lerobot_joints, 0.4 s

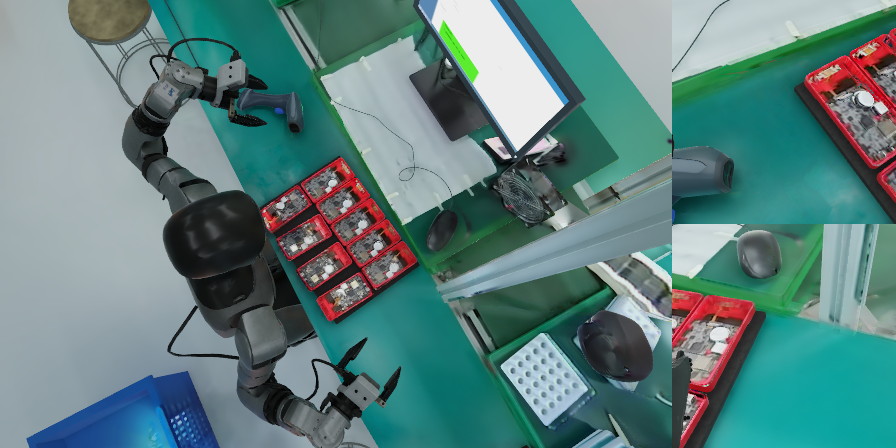R joints 14 -16 -70 -40 24 48 79, 172 -277 181, 89 38 -26, 39 -92 -3, 80. L joints 31 70 87 -26 -53 75 -62, 198 290 244, 74 -40 -54, -43 -90 6, 80. Camera 119 -185 1114, 11 20 -97, 88 -47 0
{"right_j1.pos": 14.5, "right_j2.pos": -16.3, "right_j3.pos": -70.5, "right_j4.pos": -40.2, "right_j5.pos": 23.6, "right_j6.pos": 48.5, "right_j7.pos": 79.1, "right_grip.pos": 100, "left_j1.pos": 30.6, "left_j2.pos": 69.5, "left_j3.pos": 87.4, "left_j4.pos": -26.2, "left_j5.pos": -53.2, "left_j6.pos": 74.8, "left_j7.pos": -61.7, "left_grip.pos": 100}

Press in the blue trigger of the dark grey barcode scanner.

{"right_j1.pos": 14.5, "right_j2.pos": -16.3, "right_j3.pos": -70.5, "right_j4.pos": -40.2, "right_j5.pos": 23.6, "right_j6.pos": 48.5, "right_j7.pos": 79.1, "right_grip.pos": 100, "left_j1.pos": 20.9, "left_j2.pos": 76.6, "left_j3.pos": 63.0, "left_j4.pos": -12.2, "left_j5.pos": -40.9, "left_j6.pos": 59.4, "left_j7.pos": -64.2, "left_grip.pos": 100}
